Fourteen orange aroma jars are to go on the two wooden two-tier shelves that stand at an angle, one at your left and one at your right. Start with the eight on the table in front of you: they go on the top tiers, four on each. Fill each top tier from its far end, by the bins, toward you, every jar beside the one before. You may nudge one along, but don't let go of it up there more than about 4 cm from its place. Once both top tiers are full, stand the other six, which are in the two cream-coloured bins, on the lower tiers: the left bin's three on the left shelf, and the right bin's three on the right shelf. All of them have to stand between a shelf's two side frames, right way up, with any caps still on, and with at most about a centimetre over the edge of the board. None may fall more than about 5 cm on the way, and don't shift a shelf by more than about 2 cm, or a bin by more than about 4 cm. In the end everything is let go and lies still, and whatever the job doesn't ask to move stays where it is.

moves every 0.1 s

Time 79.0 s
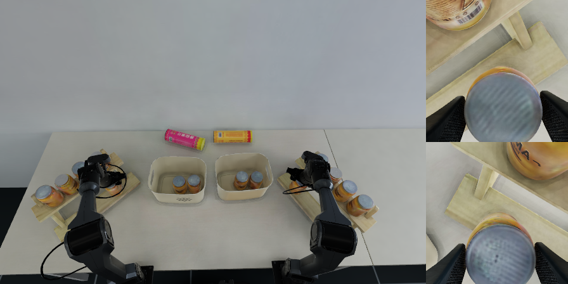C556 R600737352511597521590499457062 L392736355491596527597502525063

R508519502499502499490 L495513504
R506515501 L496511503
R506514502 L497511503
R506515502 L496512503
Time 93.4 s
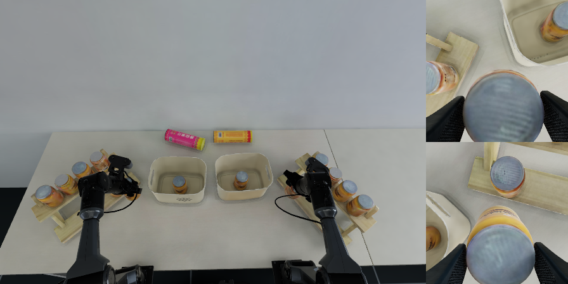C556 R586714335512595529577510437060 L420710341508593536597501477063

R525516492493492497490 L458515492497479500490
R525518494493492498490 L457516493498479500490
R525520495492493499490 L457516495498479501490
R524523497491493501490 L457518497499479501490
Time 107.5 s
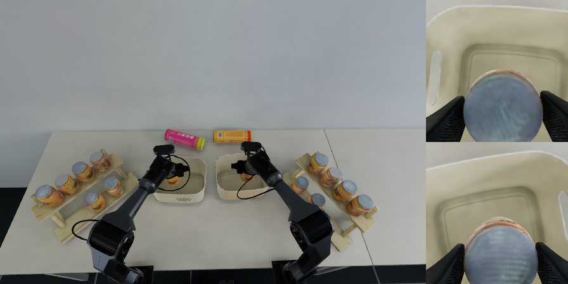C556 R544727362504594534600498494063 L455723361496593536599499514063

R527468483500506500490 L465468480497493501490
R526474482500506500490 L467474480498493501490
R526480481500506500490 L467479480499493500490
R527484479500506500490 L467482479500493500490
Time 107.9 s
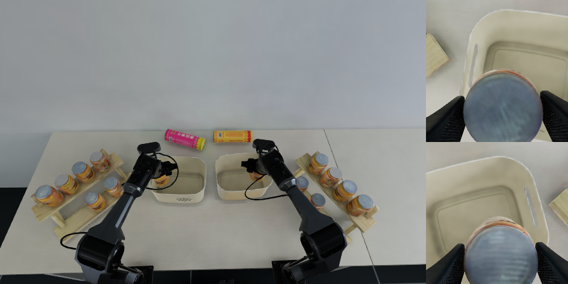C556 R552716357506593536599499486063 L445712356493593537598498522063

R528489477500507499490 L465488478501493500490
R529493476500507499490 L464492476500493501490
R530496475500507499490 L463496475499493501490
R532498475500507500490 L463498474499493501490
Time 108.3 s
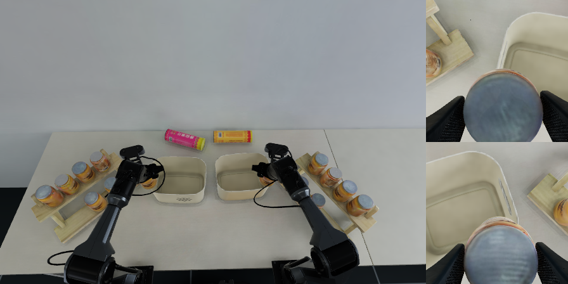C556 R562712349509592537598499480063 L433707349491591540595497530063

R532502475500507500490 L463501474498493501490
R531504474500507499490 L464503474498493501490
R529506474499507499490 L464505474497494501490
R529507475499506500490 L464507474497494501490
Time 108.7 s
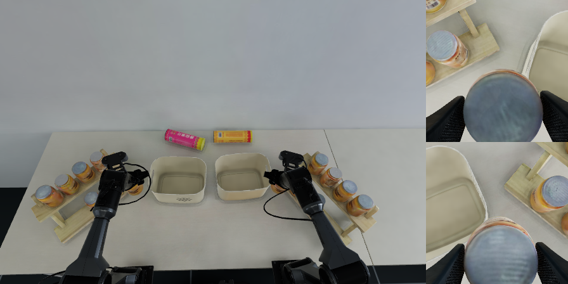C556 R572711340512592537596499471063 L420706342487591540593497537063

R530509475498506499490 L464508475496494500490
R529510475498506500490 L464510475496494500490
R526512476496506501490 L465511476495494500490
R525512477495505501490 L466512476495494500490
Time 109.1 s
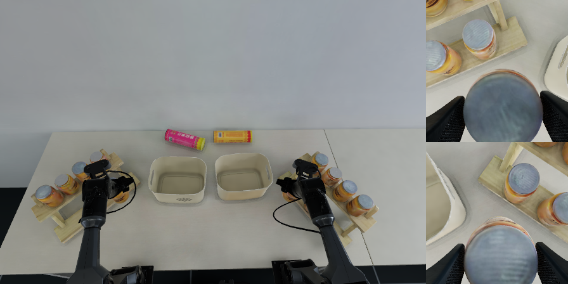C556 R582713332516592535593498463063 L408707334483591537590499544063

R525513477495505501490 L466513477495494499490
R525514476496505501490 L466515477494494499490
R526515476496505502490 L466516478494494498490
R526516477497505502490 L467517479494494498490
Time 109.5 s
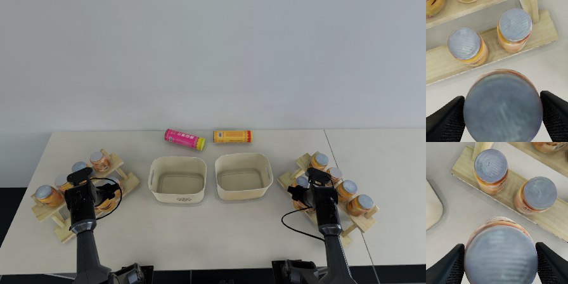C556 R592716324518594531590497456063 L395709327481593532586500551063

R527517479497505502490 L467519481494495497490
R527517481498505502490 L466521483494495497490
R528517483499505502490 L466524486496495497490
R528518485499505502490 L466525488497494498490
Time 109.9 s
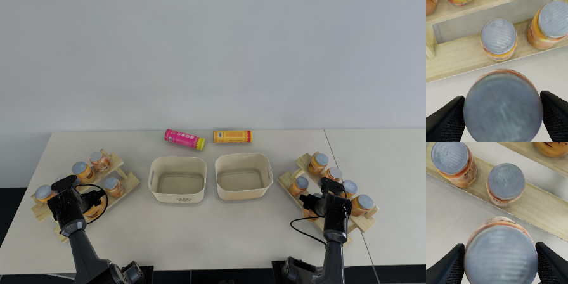C556 R602720316519595526586496450063 L383714321480594527582501557063

R529519488499505502490 L466526490498494498490
R529521490499505502490 L466527492499494498490
R530523493500505502490 L466529495499495498490
R530527495499505502490 L467531497500495499490
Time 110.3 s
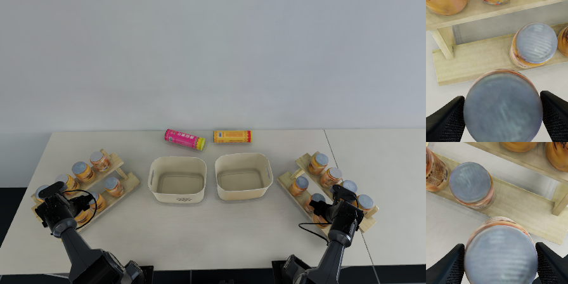C556 R612725311521595524583496444063 L371720318478594526578502562063

R530529499499505502490 L469533501500495499490
R530530501500505502490 L470534503500495499490
R527530504500504502490 L474535505500496499490
R522529505501503502490 L479533505500496499490
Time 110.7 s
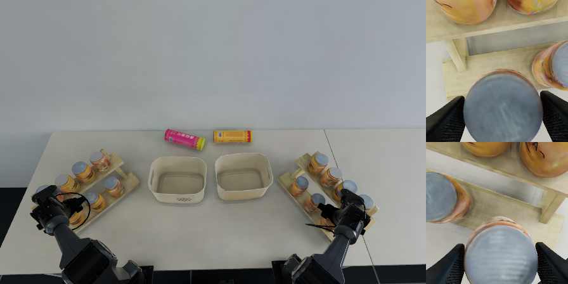C556 R622733311522595522580496440063 L361729319475593526575502566063

R516525505501503502490 L485529505500497499490
R511523505 L490525504
R508520505 L494522503
R506518504 L496521502
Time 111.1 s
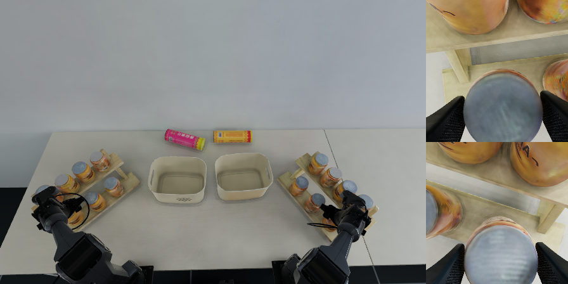C556 R625738312522595523579496438063 L357735321474593526574502567063

R504516503 L498519501500498498490
R502513502 L499515500
R501513502 L500515499
R501514502 L500515499499499497490
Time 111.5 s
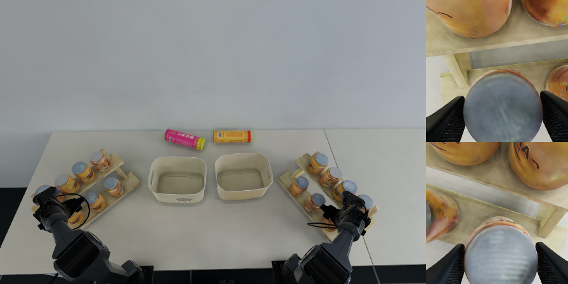C556 R627741312522595523579496439063 L356737322473593526574502567063

R501515503 L501517499499499497490
R501515503 L501517499499499497490
R501513502 L502514498
R500510501 L502511498
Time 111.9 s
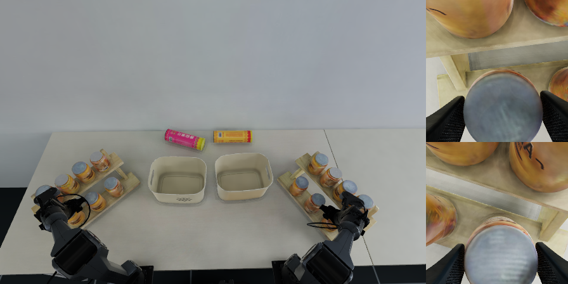C556 R627743313522595523579496439063 L355740322474593526574502568063

R499508501 L503510497
R499508501 L503509497
R499508501 L503509497
R499508501 L503509497
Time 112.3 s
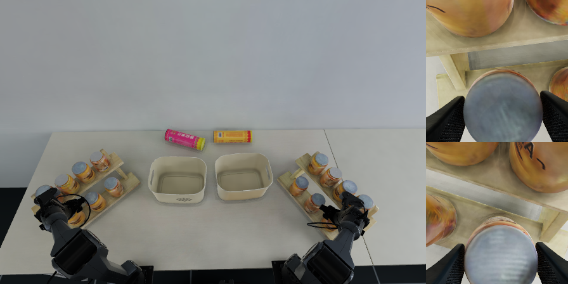C556 R627744313522595523579497438063 L355741322474593526574501568063

R499506500 L503507498
R499503500 L502505499
L501502499
hold
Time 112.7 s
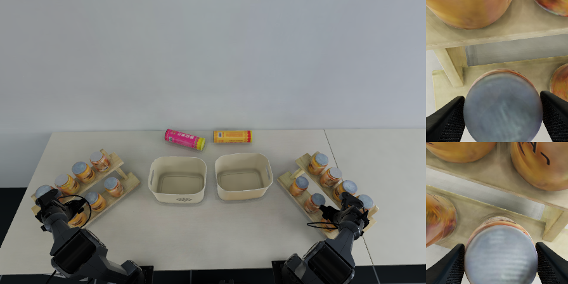C556 R627745313521595523578498438063 L356742322476594525573501568063

hold
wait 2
R500500500500500500514 L500500500500500500514
R500500500500500500512 L499500500500500500511
R500500500500500500509 L500500500500500500509
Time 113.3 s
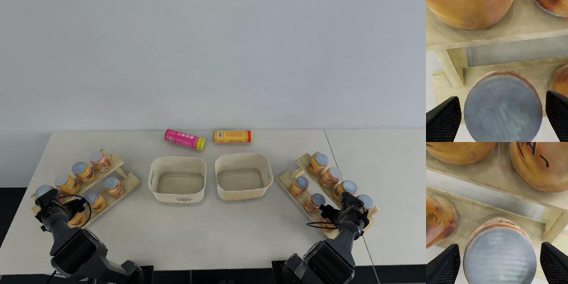C556 R627745313521595523578498438074 L356742322475593526573501568073

hold
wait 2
R497488497 L503488498
R496476496 L504475496
R491462490501500499511 L509462491501500501512
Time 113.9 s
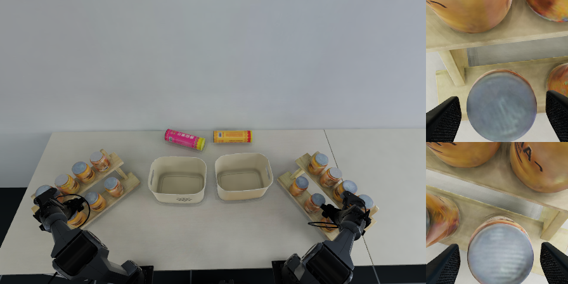C556 R627740313521595524578498438077 L356737321475593526573500568076

R487455485502501497511 L512455486503500503512
R483460479504501495516 L517460480504500505516
R481466476506500494512 L519466478506500506511
R483476479506500495506 L519478480505500504505
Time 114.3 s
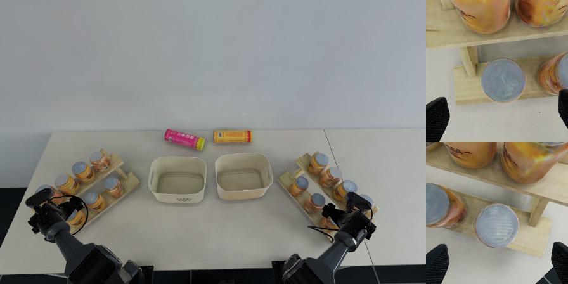C556 R623726307528591530577497437095 L361723316468589532573502568094

R484485483504499497500 L517487484504501502500
R489494490 L511496490
R493499495 L507501495
R495501498 L505503497
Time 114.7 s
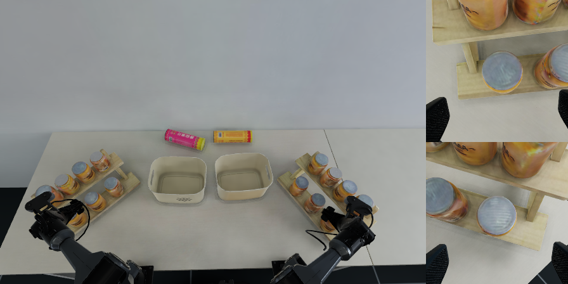C556 R620723305530590533578497437095 L363720313466587536573501568095

R496502498 L504504498
R496502498 L504503498
R496502498 L504503498
R497502499 L503503498
R498501499 L502502499
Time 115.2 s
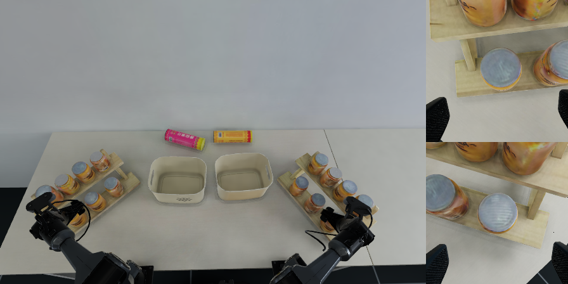C556 R620724304529590532578497437095 L364720313467588535574501568095

hold
hold
hold
hold
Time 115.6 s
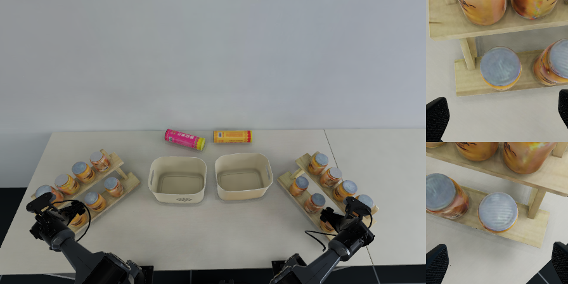C556 R619724304529590532578497437095 L364720313467588535574500568095

hold
hold
hold
hold
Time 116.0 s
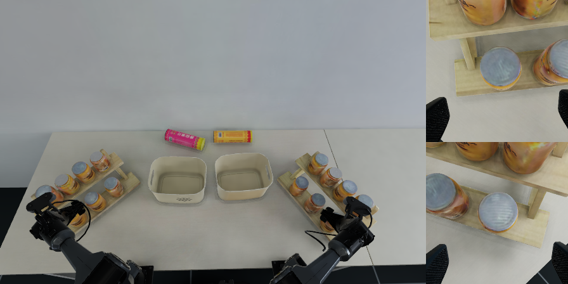C556 R619724304529590532578497437095 L364720313467588535574500568095

hold
hold
hold
hold
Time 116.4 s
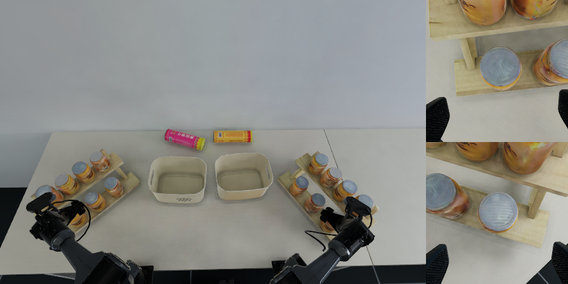C556 R619724304529590532578497437095 L364720313467588535574500568095

done
